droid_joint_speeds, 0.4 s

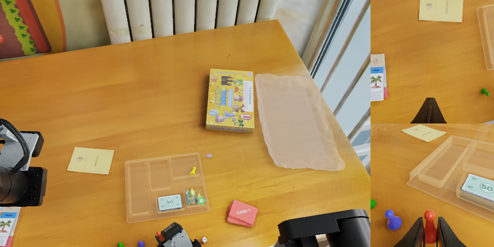R joints 82 118 44 40 52 29, 189 83 40, 85 39 -35, 42 -91 -2, 13. L joints 3 78 79 -70 6 17, 295 304 221, 35 -9 -93, -27 -96 0, 0. Camera -34 85 835, 54 -14 -83, -25 -97 0

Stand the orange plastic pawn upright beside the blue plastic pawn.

[0.02, 0.10, 0.02, 0.06, 0.02, 0.03, 1.00, 0.00, 0.00, 0.00, 0.00, 0.00, 0.00, 1.00]
